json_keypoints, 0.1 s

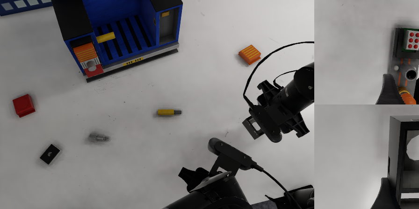R 217 -255 88, -1 -1 -100, 96 28 -1, 52. L 93 -56 105, 9 -15 -98, -71 -70 4, 40. Camera 91 66 683, 36 -9 -93, -24 -97 0
{"right": {"points": [217.8, -253.6, 208.3, 182.4, -265.1, 88.7, 251.3, -245.0, 87.9]}, "left": {"points": [82.2, -38.7, 223.1, 72.1, -77.5, 106.2, 114.5, -35.4, 103.8]}}

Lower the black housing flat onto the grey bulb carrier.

{"right": {"points": [217.8, -253.5, 208.3, 188.1, -263.4, 88.6, 245.6, -246.7, 87.9]}, "left": {"points": [68.5, -42.4, 212.6, 56.8, -75.5, 94.1, 99.9, -34.9, 93.3]}}
